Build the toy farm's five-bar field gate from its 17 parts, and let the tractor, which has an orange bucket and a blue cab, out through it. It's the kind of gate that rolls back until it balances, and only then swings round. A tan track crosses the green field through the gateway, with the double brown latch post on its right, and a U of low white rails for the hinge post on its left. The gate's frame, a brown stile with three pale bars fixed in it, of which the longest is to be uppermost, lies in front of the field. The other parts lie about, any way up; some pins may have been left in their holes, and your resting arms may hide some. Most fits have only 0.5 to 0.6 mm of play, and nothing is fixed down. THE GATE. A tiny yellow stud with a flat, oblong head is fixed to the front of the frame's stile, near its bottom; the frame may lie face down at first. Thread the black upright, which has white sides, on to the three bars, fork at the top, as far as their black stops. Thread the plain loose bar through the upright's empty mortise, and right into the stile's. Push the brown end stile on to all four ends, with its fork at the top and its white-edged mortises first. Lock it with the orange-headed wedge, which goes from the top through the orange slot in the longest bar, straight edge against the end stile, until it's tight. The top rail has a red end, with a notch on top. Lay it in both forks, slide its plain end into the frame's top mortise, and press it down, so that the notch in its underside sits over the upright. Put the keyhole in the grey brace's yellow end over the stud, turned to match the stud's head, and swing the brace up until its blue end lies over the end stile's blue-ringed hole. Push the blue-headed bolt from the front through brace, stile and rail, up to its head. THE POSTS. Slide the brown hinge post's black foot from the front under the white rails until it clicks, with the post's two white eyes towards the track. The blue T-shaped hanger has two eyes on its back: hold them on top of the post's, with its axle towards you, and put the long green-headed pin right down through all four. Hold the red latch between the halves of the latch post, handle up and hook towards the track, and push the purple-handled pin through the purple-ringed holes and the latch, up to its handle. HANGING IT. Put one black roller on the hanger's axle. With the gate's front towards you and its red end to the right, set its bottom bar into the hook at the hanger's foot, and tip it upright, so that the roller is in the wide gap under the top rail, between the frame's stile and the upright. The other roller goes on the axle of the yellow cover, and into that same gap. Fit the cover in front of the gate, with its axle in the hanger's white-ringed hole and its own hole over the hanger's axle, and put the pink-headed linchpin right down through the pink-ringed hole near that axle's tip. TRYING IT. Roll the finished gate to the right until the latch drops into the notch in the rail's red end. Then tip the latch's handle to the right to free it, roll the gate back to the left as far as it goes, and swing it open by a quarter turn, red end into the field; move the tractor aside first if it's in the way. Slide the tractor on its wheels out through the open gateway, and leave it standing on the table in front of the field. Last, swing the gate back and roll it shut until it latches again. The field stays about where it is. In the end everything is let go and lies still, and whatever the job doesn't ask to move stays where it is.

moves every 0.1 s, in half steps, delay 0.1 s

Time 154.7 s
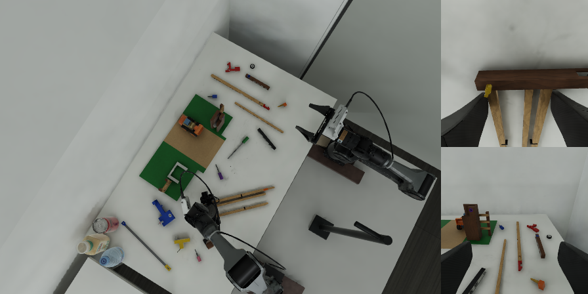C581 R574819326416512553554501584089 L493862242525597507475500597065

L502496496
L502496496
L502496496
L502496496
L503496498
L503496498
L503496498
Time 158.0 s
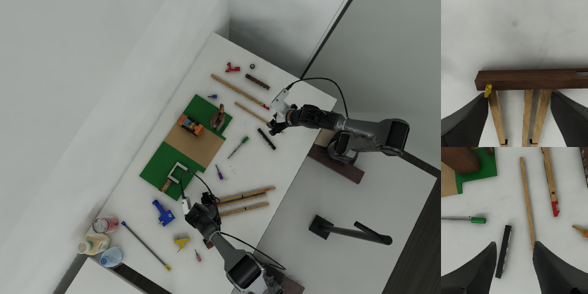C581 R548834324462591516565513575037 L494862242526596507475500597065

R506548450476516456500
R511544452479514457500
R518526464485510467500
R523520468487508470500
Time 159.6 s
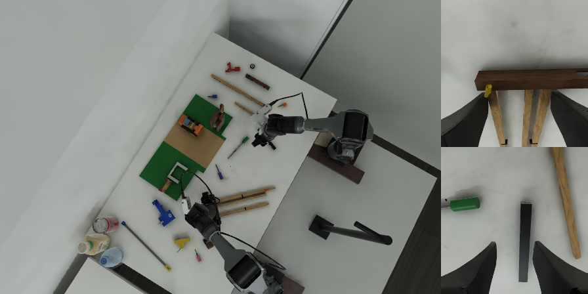C581 R543855312497600501579502562037 L494862242526596507475500597065

R531488493498498489500
R531486493498498489500
R531486493499500491500
R529486494499500491500
R525490495498498492500
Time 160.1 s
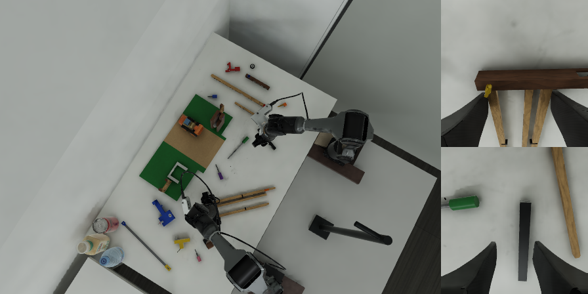C581 R544855312498600501579501562037 L494862242526596507475500597065

R518494499499498494500
R511498498
R506500499
hold
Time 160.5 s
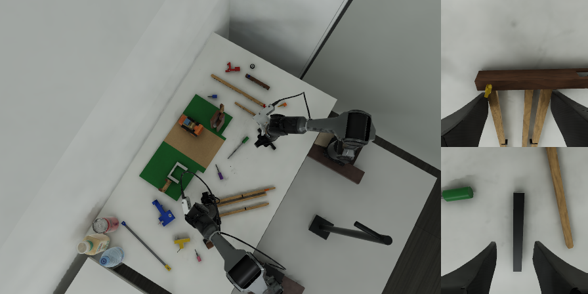C581 R546854311500600500579500562037 L494862242526596507475500597065

hold
hold
hold
R501514502502498499500
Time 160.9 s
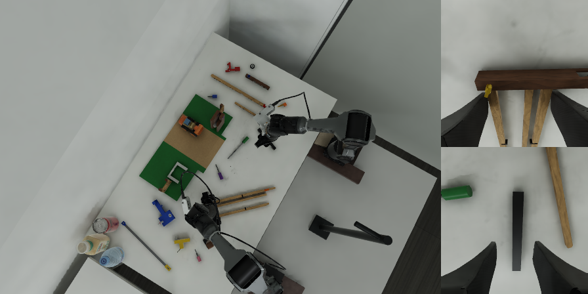C581 R547854311500600500578499562037 L494862242526596507475500597065

R502526503502496499500
R500524504
R497528506
R494528506
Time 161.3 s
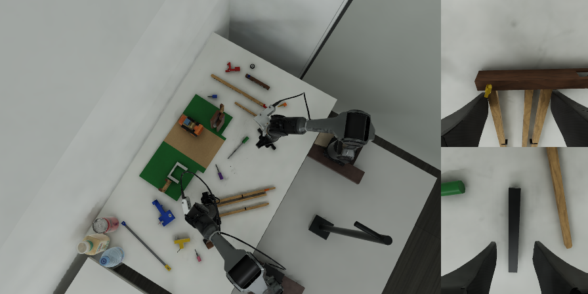C581 R548856311502600500578498563037 L494862242526596507475500597065

R493528504
R493524504
R492522502
R492522502
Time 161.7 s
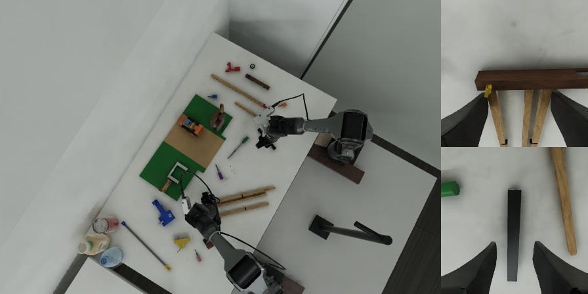C581 R548859311502600500577498563037 L494862242526596507475500597065

R494524501
R494524501
R495518503
R495512503
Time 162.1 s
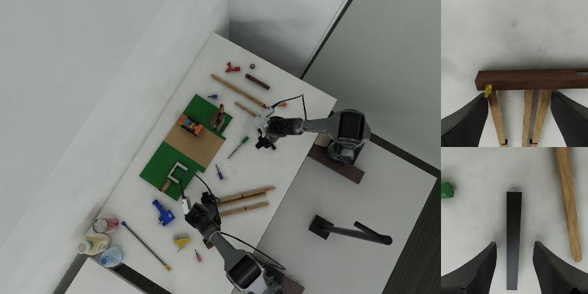C581 R548862311502600500577498563037 L494862242526596507475500597065

R494508501
R494506501
R495506503501500502464
R497506502501500502464
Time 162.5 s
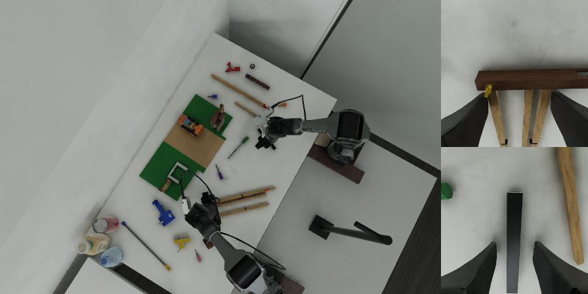C581 R548862311502600500577498563029 L494862242526596507475500597065

R497504502501500502479
R498502501500500500490
R498502501500500500490
R498502501500500500490
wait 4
R502482499502502499490
R504464500502504499490
R507456491501518497490
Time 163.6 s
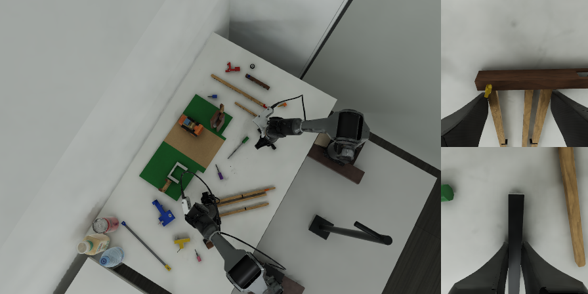C581 R548862311501600501577498563012 L494862242526596507475500597065

R507450480499530498490
R508456470500540500490
R510460466500546500490
R512466465500548500490
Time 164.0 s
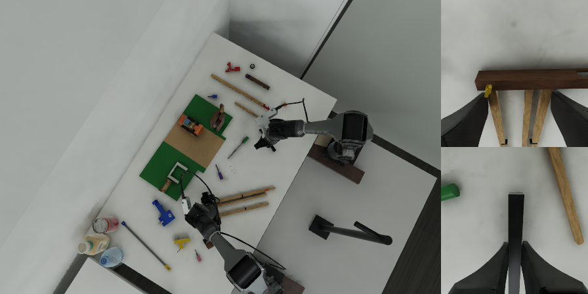C581 R548858308502600501586498551012 L494862242526596507475500597065

R515472466499550498490
R512482470498546501490
R512492472498542501490
R512506481500528500490
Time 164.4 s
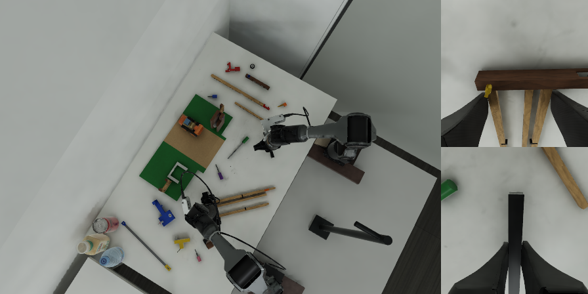C581 R548856303502600501596498527012 L494862242526596507475500597065

R510516489500514500490
R505520497
R504520500
R504516500
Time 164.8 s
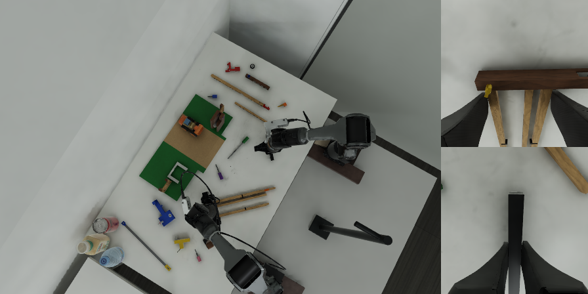C581 R549859301501600501598499519012 L494862242526596507475500597065

R506514499
R506508499
R506510499
R506510499
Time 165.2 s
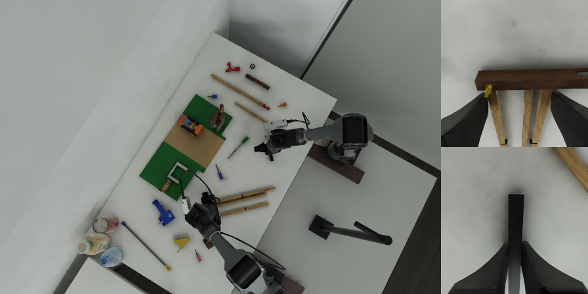C581 R549862301501600501598499519012 L494862242526596507475500597065

R506508499
R506502499
R504502500
R506502499
R506502499
R506502499
R504502500
R504502500
R504502500
R504502500
R504502500
R504502500
R504502500
R504502500
R504502500499502498520
R504502500499502498520
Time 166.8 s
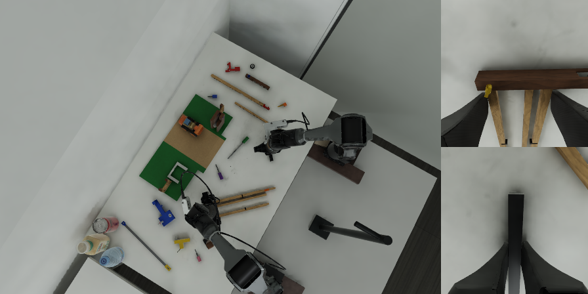C581 R549863301501600501598499519014 L494862242526596507475500597065

R504502500499502498514
R499496498
R499496498
R499496498
R500484500
R503474501
R501462502
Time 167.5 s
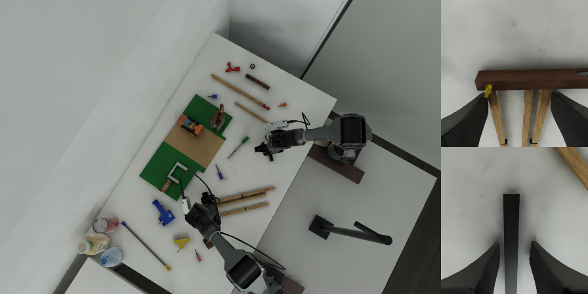C581 R550863301502600501598498518030 L494862242526596507475500597065

R498454501500500500500
R498458501500488500500
R498464501499478498500
R499472503499464498500
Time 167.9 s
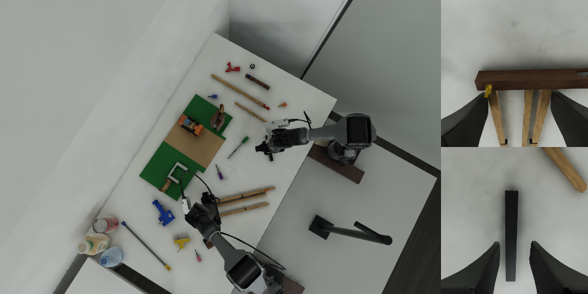C581 R550858301502600501598498521030 L494862242526596507475500597065

R497476502499458498500
R498478504499454498506
R497480506500452500506
R498482508500450500500
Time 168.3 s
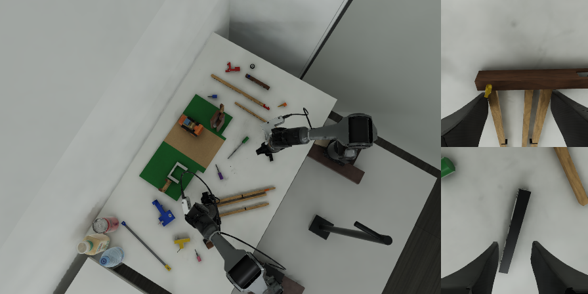C581 R550856301503600501590496543034 L494862242526596507475500597065

R498482508498450501500
R497482506498450501500
R495482508500450500500
R495482508500450500500
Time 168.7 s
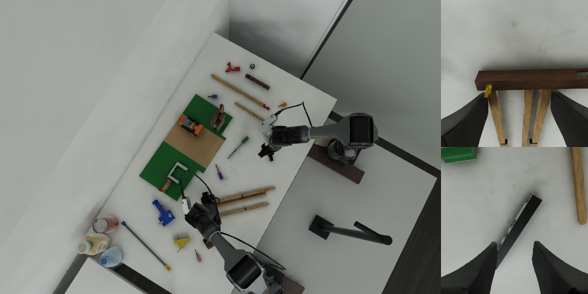C581 R550854302503600502575496566035 L494862242526596507475500597065

R496482509500450500500
R498484508500450500500
R498484508500450500500
R496482509498450501500
